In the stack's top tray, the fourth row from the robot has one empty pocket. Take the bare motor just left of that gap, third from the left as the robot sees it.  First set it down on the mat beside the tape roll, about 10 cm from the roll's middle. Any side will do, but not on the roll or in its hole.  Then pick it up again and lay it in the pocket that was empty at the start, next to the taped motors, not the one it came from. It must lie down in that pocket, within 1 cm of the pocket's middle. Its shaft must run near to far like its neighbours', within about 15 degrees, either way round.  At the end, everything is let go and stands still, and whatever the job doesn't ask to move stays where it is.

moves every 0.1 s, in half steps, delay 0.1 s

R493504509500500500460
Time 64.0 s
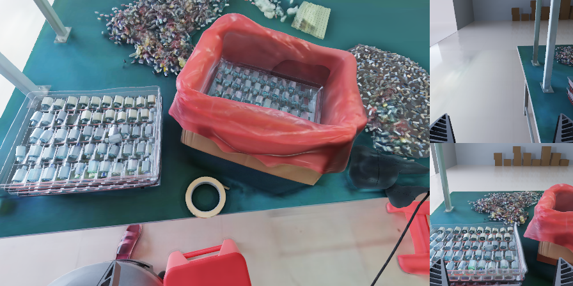C564 R462568244487531594599503512120e457522081 L326568229485535593599502516119e348516065

R485508520500500500460
R473518539498500498460
R463522554496500498460
R468516549498500498461
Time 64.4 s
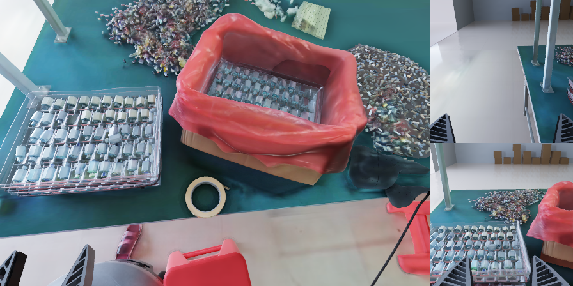C564 R456572251488533593599503512035e457531087 L326568229485535593599502516119e348516065

R470512551498500498486
R463520554
R460520562496500498500
R475512541
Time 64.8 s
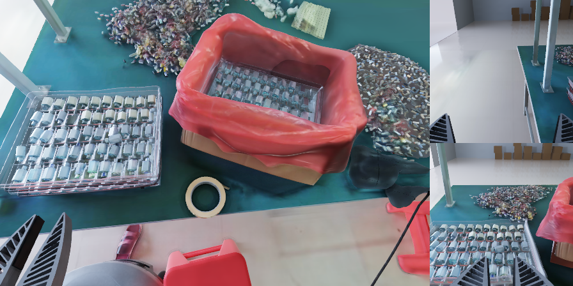C564 R449576261488536592599502512027e456544097 L326568229485535593599502516119e348516065

R477508544498500498500
R468518551496500498500
R460520562495500495500
R477510544
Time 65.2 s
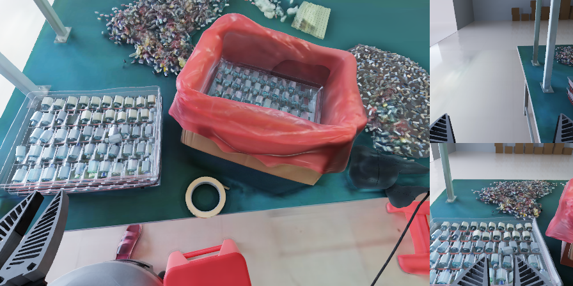C564 R443580268488539591599501512027e454552108 L326568229485535593599502516119e348516065

R477508544496500498500
R468518551494500497500
R460520562494500497500
R477510544
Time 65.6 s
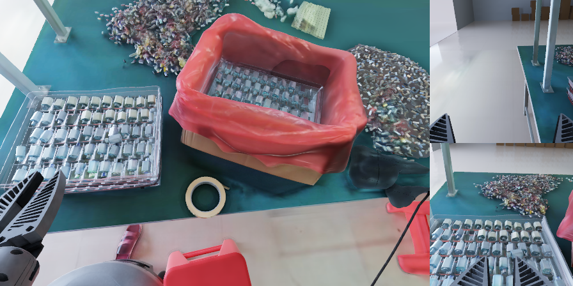C564 R437584277489543589599499513027e450559120 L326568229485535593599502516119e348516065

R475508543496502498500
R468518551493502495500
R458520562491500495500
R475508543
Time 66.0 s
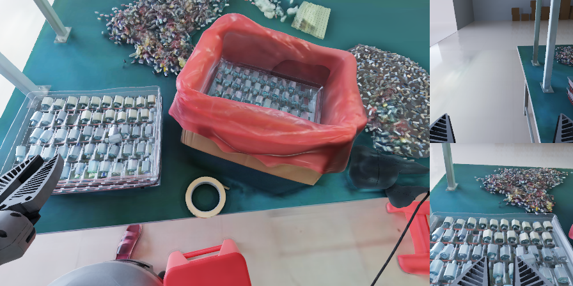C564 R431588286490548587599497512027e445563133 L326568229485535593599502516119e348516065

R475506543496500498500
R468518551493500495500
R459520560491500495500
R473508541494500497500
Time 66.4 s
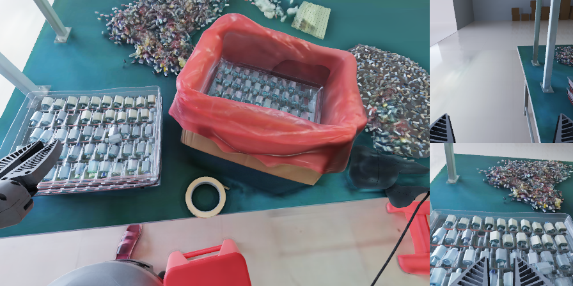C564 R425592295492553584599495513027e439564146 L326568229485535593599502516119e348516065

R473508541494500497500
R468518551493502495500
R459520560491500495500
R469508539494500497500
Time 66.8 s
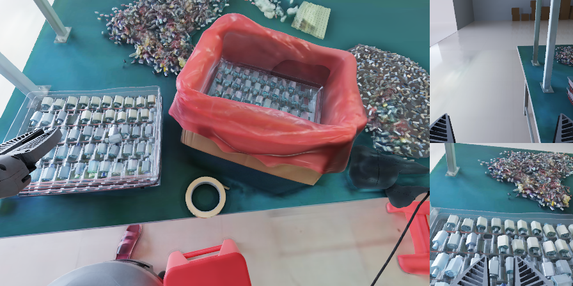C564 R418596304493558581599494513027e433562158 L326568229485535593599502516119e348516065

R475510539494500497500
R470524549491502495500e482482568
R470524553491502495500e481476576
R479510540495500495500
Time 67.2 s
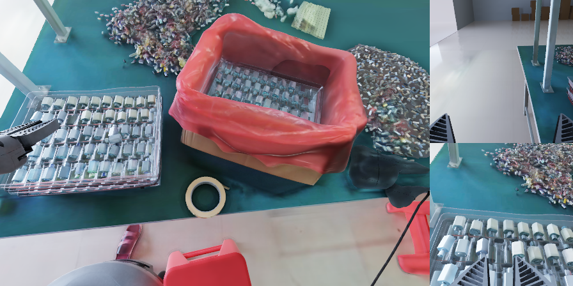C564 R412601313495563578599491513027e429558170 L326568229485535593599502516119e348516065

R480510532494500497500
R480512530494500499500
R483510528496500500500
R485506522498500500500
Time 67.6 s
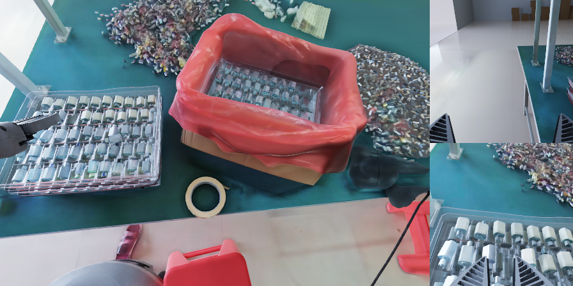C564 R409604317496566575599490514027e427555178 L326568229485535593599502516119e348516065

R488504519498500500500e507492529
R490502515e511496529
R498500516498500496500
R494500513
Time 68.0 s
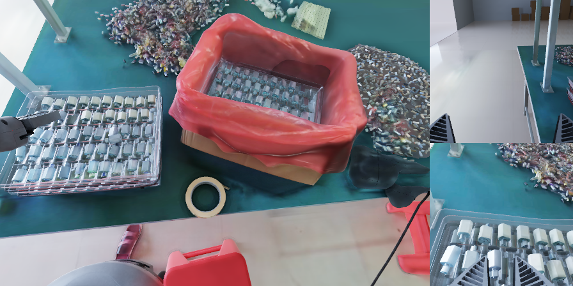C564 R408605320497567574599489514027e427554182 L326568229485535593599502516119e348516065

R491500511
R491502509
R491502511498500500500e510496521
R495500507e512498520
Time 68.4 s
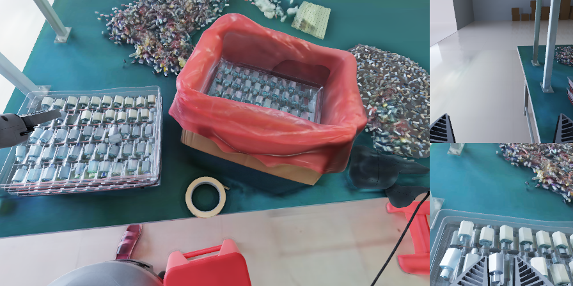C564 R405607321497569573598490514027e427553184 L326568229485535593599502516119e348516065

R505494509
R500496504
R498498502
hold
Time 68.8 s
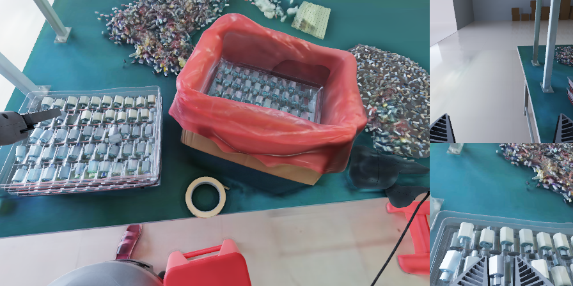C564 R406606322497568573598489514027e428553186 L326568229485535593599502516119e348516065

hold
R496498500
R496498500
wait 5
R500502504
R499506506
R499510510
R499510510
R501506508
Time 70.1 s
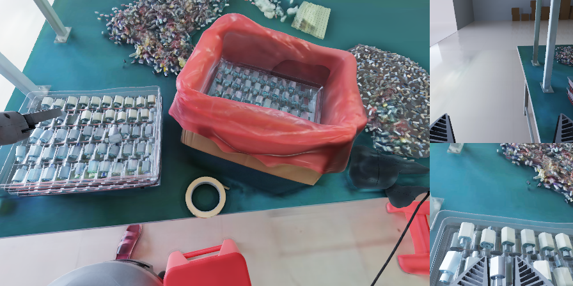C564 R406608323498569573598489514027e429553187 L326568229485535593599502516119e348516065

R501506508e519504510
R501508508e521506513
R511508513
R505508511502502500500
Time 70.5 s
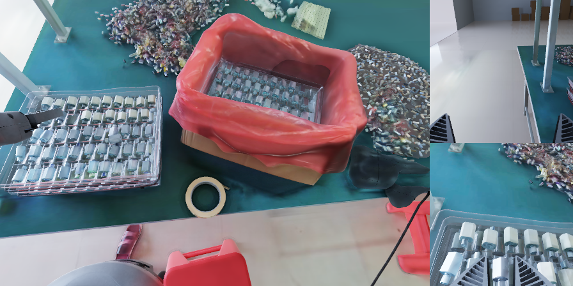C564 R406609324497568573598489514027e430553188 L326568229485535593599502516119e348516065

R501506508
R502508504
R502512502e517504510
R500512502e519504510
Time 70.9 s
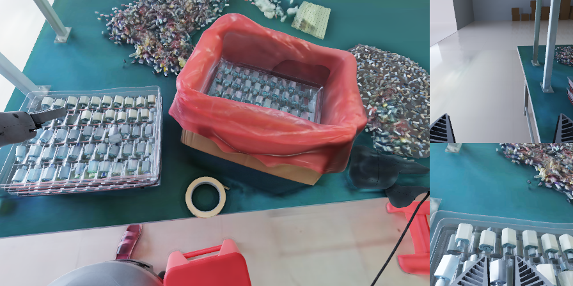C564 R404611324496568573598490514027e431553189 L326568229485535593599502516119e348516065

R511510507
R505508505
R502508502
R500508502
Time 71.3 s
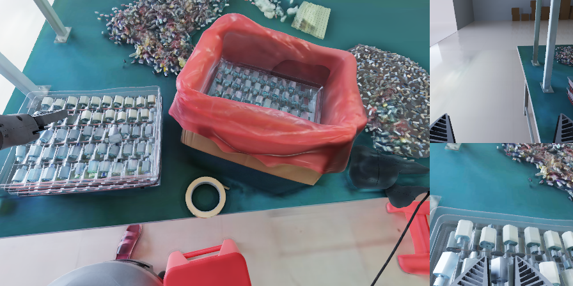C564 R406613325497568573598489514027e433554189 L326568229485535593599502516119e348516065

R500508502
R502506500
R502504500e511502507
Re511502507
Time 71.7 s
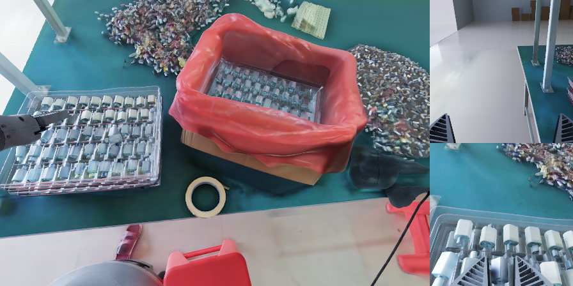C564 R406613325498568573599489513027e434554190 L326568229485535593599502516119e348516065

R500500500
hold
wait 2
R500500500500500500495
R500500500500500500495
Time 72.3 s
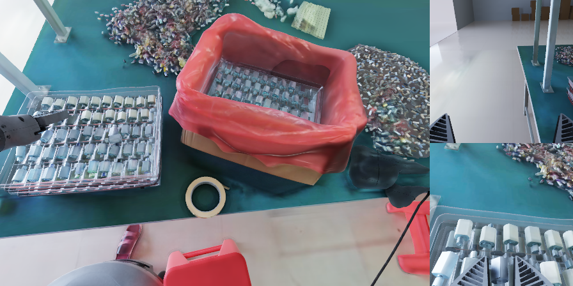C564 R406613325497568573599489513023e435554190 L326568229485535593599502516119e348516065

R500500500500500500491
R500500500500500500491
R500502500500500500491
R500502500500500500492
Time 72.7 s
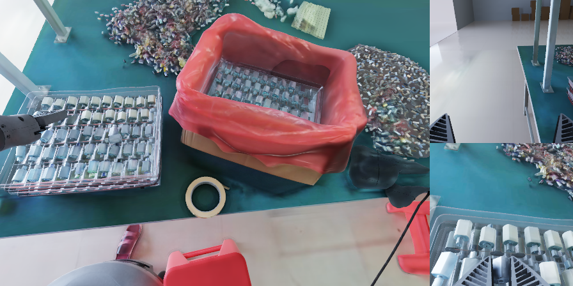C564 R406613325498568573599489513018e435554190 L326568229485535593599502516119e348516065

R500502500500500500495
R498502500500500500495
R498502500500500500506
hold
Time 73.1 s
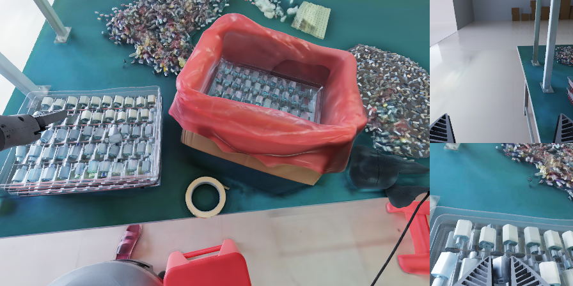C564 R406613325498568573599489513018e435554190 L326568229485535593599502516119e348516065

hold
hold
R500488500
R500474500
R515446492504500500500
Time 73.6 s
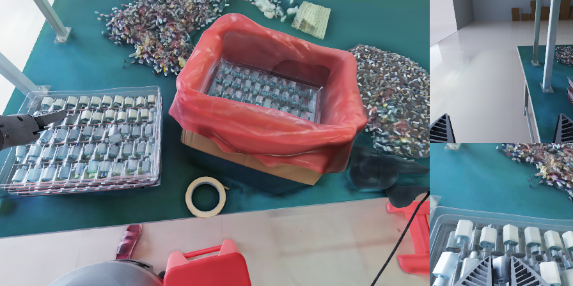C564 R405611325497568573598489514018e435555189 L326568229485535593599502516119e348516065

R532428484506500501500
R554458468504500500500
R567490460504500500500
R572508454e564538455
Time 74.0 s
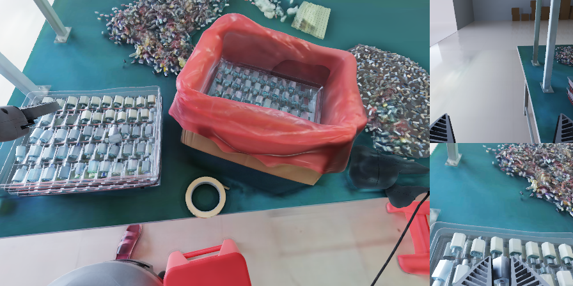C564 R413600321496564576598490514018e439558186 L326568229485535593599502516119e348516065

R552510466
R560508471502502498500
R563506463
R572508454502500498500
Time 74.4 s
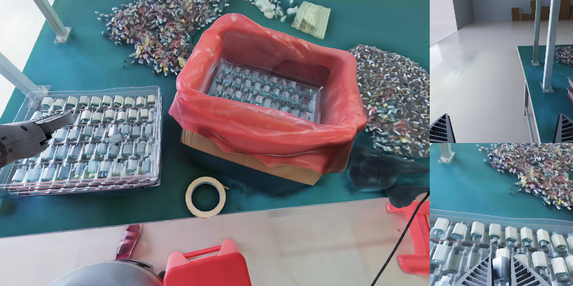C564 R425601313496563578599490514018e449563178 L326568229485535593599502516119e348516065

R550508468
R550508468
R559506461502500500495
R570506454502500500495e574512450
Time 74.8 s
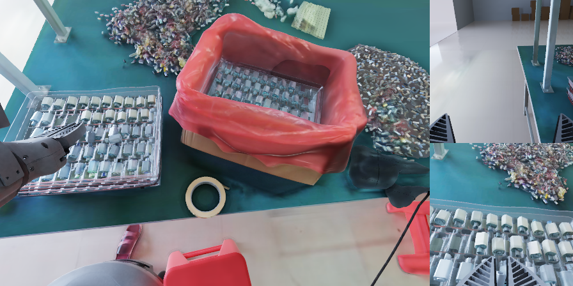C564 R433601307495562578598489514007e456566172 L326568229485535593599502516119e348516065

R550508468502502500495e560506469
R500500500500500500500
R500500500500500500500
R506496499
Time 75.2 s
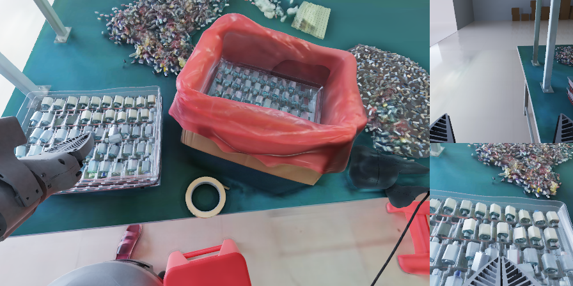C564 R436601304494562578598490515000e463567168 L326568229485535593599502516119e348516065

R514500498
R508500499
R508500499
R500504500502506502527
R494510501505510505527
